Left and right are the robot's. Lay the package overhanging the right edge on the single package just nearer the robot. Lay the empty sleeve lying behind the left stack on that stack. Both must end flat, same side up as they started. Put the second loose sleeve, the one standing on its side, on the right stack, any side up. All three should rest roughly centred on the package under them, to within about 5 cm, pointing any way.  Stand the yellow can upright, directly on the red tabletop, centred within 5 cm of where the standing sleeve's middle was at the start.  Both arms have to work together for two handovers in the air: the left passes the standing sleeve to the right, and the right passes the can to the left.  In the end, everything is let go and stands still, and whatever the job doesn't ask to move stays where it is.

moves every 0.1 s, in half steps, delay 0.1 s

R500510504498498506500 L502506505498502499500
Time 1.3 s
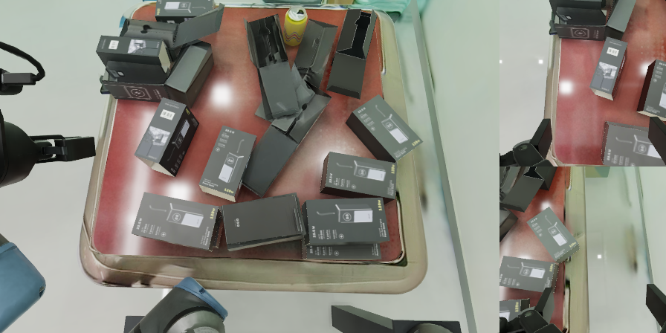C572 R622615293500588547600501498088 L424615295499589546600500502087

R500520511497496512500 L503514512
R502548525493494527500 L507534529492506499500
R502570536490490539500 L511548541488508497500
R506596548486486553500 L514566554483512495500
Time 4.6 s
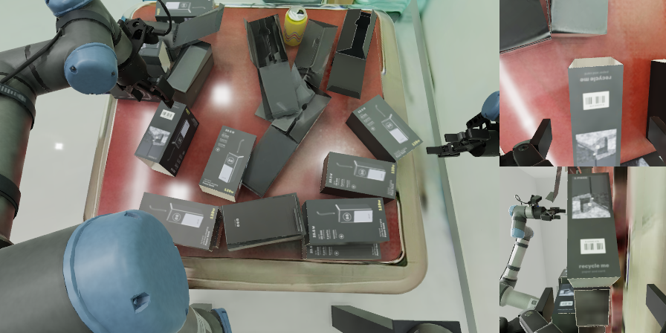C572 R623707333400500498500600500088 L439679348521598492592478467087

R455492498 L516564494
R448492500 L516564494
R448494500 L514560493
R452494499 L511554494
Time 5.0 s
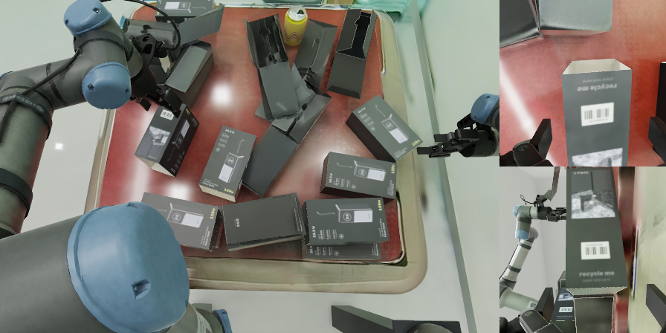C572 R615707332400500498500600500088 L441690347521598492592478467087

R466496499 L510546496
R474496500 L510540498
R487496501 L507528499
R491496501 L504520500
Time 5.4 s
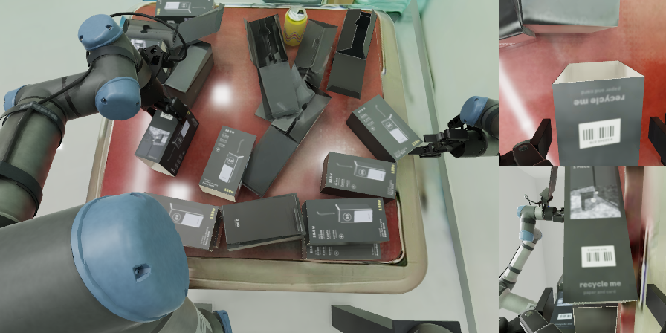C572 R609707332400500498500600500088 L443698346521598492592478467087

R497496501500500500460 L503512499
R499496502500500500460 L503508499
R499496502500500500460 L501504498501500498460
R499498502500500500460 L500502500501500498460
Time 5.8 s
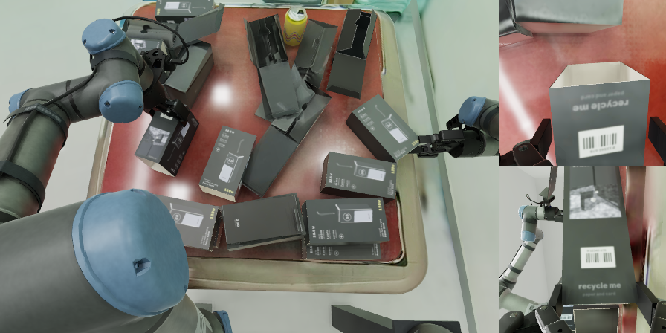C572 R608706332400500498500600500069 L443700346521598492592478467087

R500498500500500500460 L500502500500500500460
R502498501500500500460 L499500502500500500460
R502498501502500501460 L500500500500500500460
L500500500500500500460
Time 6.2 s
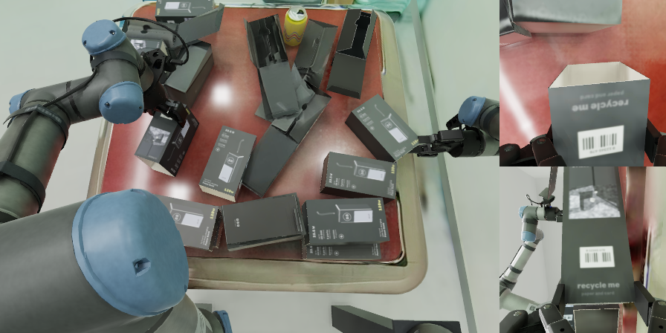C572 R608706332400500498500600500067 L443700346521598493592478467069

L500500500500498500460
hold
hold
hold
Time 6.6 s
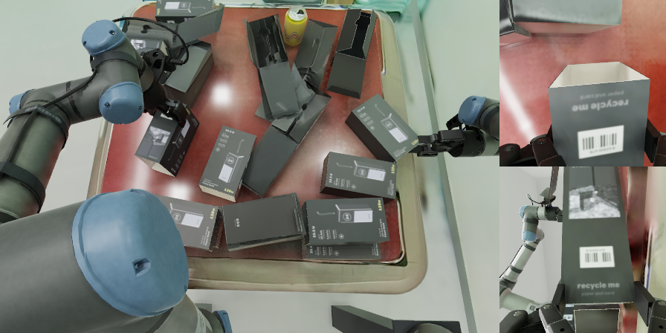C572 R608706332400500498500600500067 L443700346521597493592478467069

hold
R505496498 L498494499
R508490497 L498486499
R515468491500498500490 L501462498
R519448486 L504444500500498500490
R522420479500492500490 L515418491500492500490
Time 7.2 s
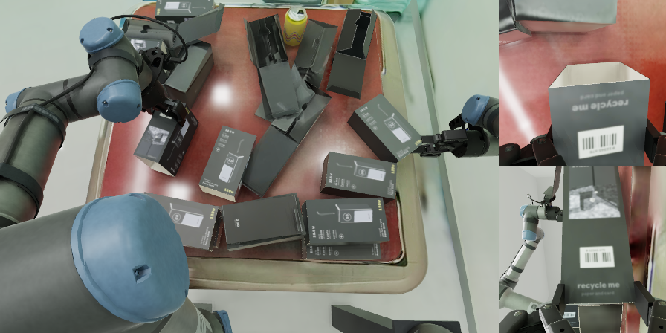C572 R610703331400500497500600500067 L443696345521597492592477468068

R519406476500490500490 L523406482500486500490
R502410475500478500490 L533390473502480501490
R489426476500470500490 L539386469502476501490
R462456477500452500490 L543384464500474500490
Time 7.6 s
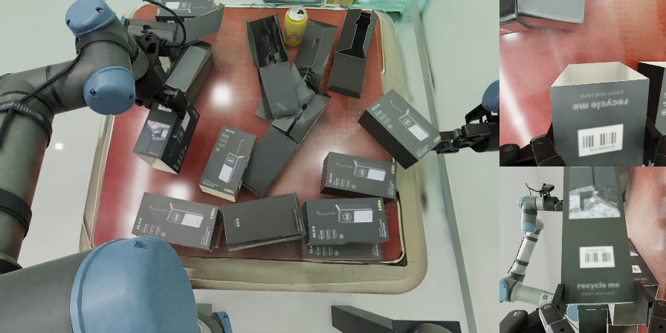C572 R612688327401500488500600500067 L448680341522597494595478477066

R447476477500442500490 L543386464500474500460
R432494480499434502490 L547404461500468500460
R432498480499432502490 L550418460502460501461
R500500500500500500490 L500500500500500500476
